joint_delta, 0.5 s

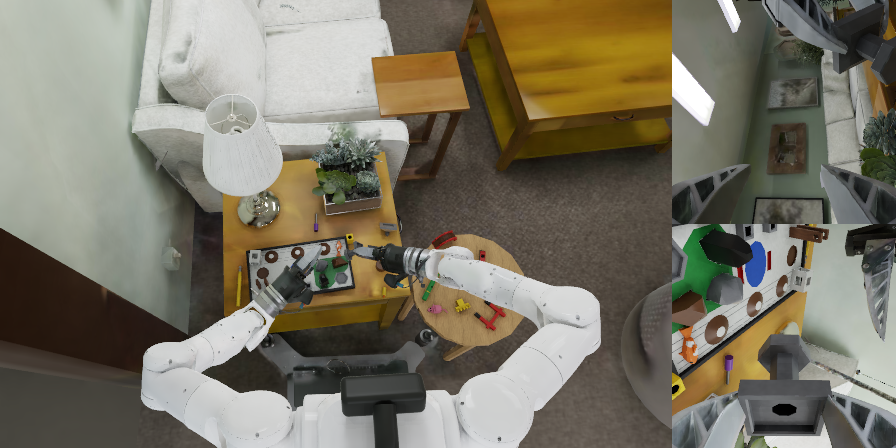R joints -20 -37 -22 -89 -47 -11 -19, 472 -43 190, 39 80 -46, -7 52 85, 44. L joints 47 -38 14 -78 33 6 65, 463 86 239, 67 -72 18, 21 -5 -98, 42. Camera 17 59 1433, 40 -2 -92, -7 -100 -1

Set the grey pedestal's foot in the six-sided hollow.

R542359476368444654974489 L594638430298282479436499
